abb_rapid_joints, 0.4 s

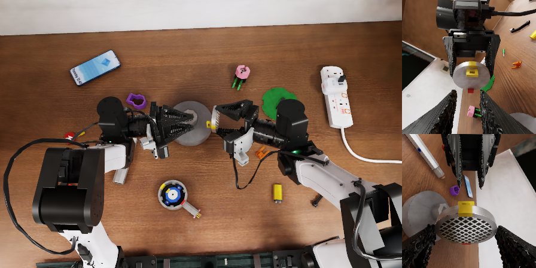R joints 14 91 37 32 -47 -81, 348 -29 166, 42 87 -25, 49 1 87, 67. L joints -5 112 44 64 83 65, 342 51 174, 3 -100 0, -50 -1 -87, 30. Camera 33 24 906, 35 0 -94, -4 -100 -1
T_ROB_R: MoveAbsJ [14.4,90.6,36.8,31.7,-47.5,-80.8], vmax, fine, tool0;
T_ROB_R: g_MoveTo 67.2;
T_ROB_L: MoveAbsJ [-5.4,112.0,44.0,63.6,83.5,64.6], vmax, fine, tool0;
T_ROB_L: g_MoveTo 29.9;

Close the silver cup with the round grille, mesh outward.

T_ROB_R: MoveAbsJ [14.2,90.4,36.9,31.6,-47.1,-80.7], vmax, fine, tool0;
T_ROB_R: g_MoveTo 53.5;
T_ROB_L: MoveAbsJ [-4.7,110.6,42.9,62.1,85.4,66.2], vmax, fine, tool0;
T_ROB_L: g_MoveTo 30.2;
